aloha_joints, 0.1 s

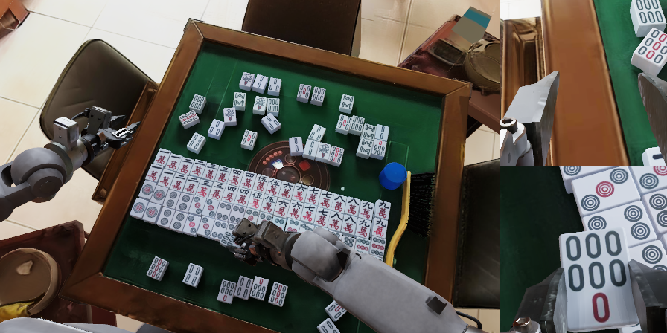R joints 48 27 -100 128 69 -25 -15, 331 -36 57, 10 62 -78, 98 -18 -1, 34. L joints -21 -8 66 -121 -96 18 -29, 549 300 131, 81 -14 -57, -17 -99 0, 44. Camera 148 -132 992, 38 10 -92, 26 -96 0
[-0.372, -0.134, 1.147, -2.114, -1.674, 0.318, -0.513, 0.50, 0.834, 0.473, -1.740, 2.227, 1.206, -0.437, -0.265, 0.39]

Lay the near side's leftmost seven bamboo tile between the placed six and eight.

[-0.372, -0.134, 1.147, -2.114, -1.674, 0.318, -0.513, 0.50, 0.825, 0.483, -1.706, 2.121, 1.322, -0.460, -0.183, 0.25]
